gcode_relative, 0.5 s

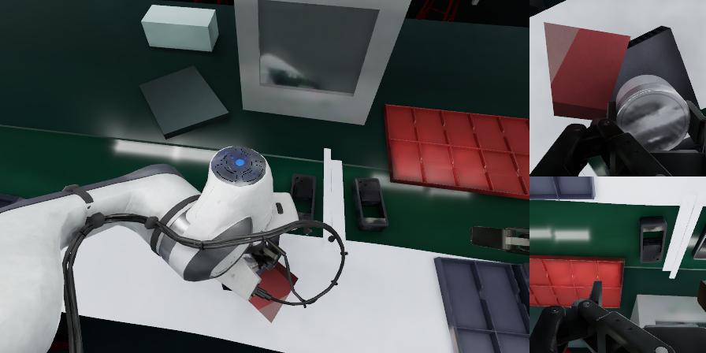R 352 -361 394, 47 0 -88, -3 100 -1, 88. L 328 51 202, -1 0 -100, 42 91 0, 62. Camera 115 -14 849, 55 8 -83, 14 -99 0

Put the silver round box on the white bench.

T2 G91 G1 X8.1 Y131.2 Z4.0 A-0.2 B0.2 C-15.2 S26.9
